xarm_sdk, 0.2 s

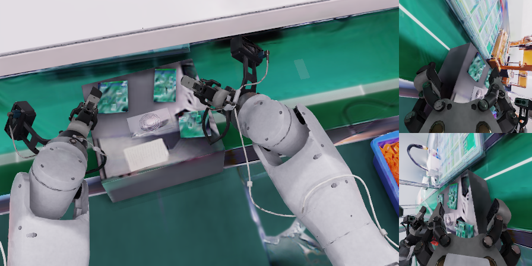R 716 -71 141, 77 38 -51, -11 -71 -69, 103. L 707 173 139, 81 -15 -56, 39 -57 72, 110. Camera 247 36 900, 43 -9 -90, -21 -98 0
right.set_servo_cartesian([715.8, -71.4, 141.1, -126.6, -30.4, -42.9])
right.set_gripper_position(725)
left.set_servo_cartesian([706.6, 173.4, 138.8, 128.0, -23.8, 61.7])
left.set_gripper_position(775)

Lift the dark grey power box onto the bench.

right.set_servo_cartesian([727.1, -60.5, 143.6, -128.6, -30.7, -40.3])
right.set_gripper_position(724)
left.set_servo_cartesian([721.2, 168.1, 140.7, 130.6, -23.0, 60.7])
left.set_gripper_position(766)
